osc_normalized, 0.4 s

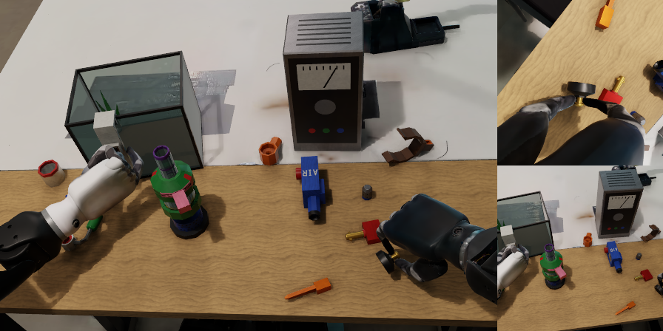R 397 -225 35, 7 31 -95, 65 70 28, 8, tips -19 81 179, -21 119 187, -26 87 129, -44 91 126, -64 96 121. L 511 230 90, 95 28 -15, 28 -96 0, 30, tips 10 94 158, 9 155 163, 19 114 109, 37 109 105, 54 114 103. Camera 12 -189 710, 60 23 -76, 19 -97 -14

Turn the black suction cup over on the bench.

[-0.036, 0.069, -0.014, 0.217, 0.347, -0.197, 1.00, 0.000, 0.000, 0.000, 0.000, 0.000, 0.000, 0.000, 0.000, 0.000, 0.000, 0.000, 0.000, 0.000, 0.000, 0.000, 0.000, 0.000, 0.000, 0.000, 0.000, 0.000, 1.00, 0.000, 0.000, 0.000, 0.000, 0.000, 0.000, 0.000, 0.000, 0.000, 0.000, 0.000, 0.000, 0.000, 0.000, 0.000]
